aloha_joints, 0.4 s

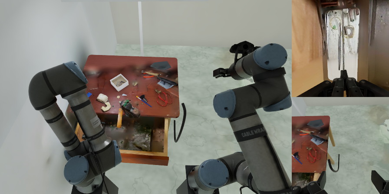R joints -73 -53 -112 -77 82 17, 374 -368 439, 50 0 -87, -2 -100 -2, 88. L joints -60 -135 -162 34 105 33, 250 377 -115, -3 28 -96, -3 -96 -28, 3. Camera -171 -31 1068, 56 3 -83, 3 -100 -2
[-1.041, -2.359, -2.832, 0.602, 1.828, 0.570, 0.03, -1.269, -0.924, -1.946, -1.341, 1.426, 0.291, 1.00]

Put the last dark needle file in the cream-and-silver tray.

[-1.043, -2.447, -2.809, 0.656, 1.836, 0.569, 0.00, -1.269, -0.924, -1.946, -1.341, 1.426, 0.291, 1.00]
